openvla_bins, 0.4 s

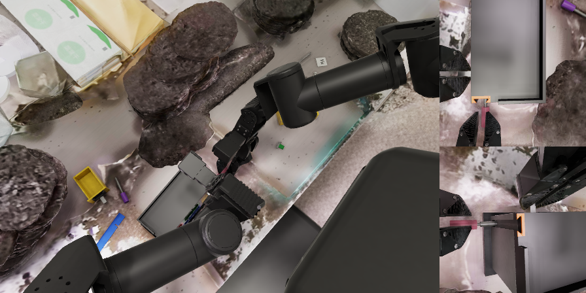R 10 67 930, -30 64 71, -78 -59 21, 14. L -16 134 859, -20 15 97, 62 -74 24, 8. Camera 946, 0 -31 -95

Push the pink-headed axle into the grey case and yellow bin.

121 136 125 129 126 128 22 128 128 128 128 128 128 0
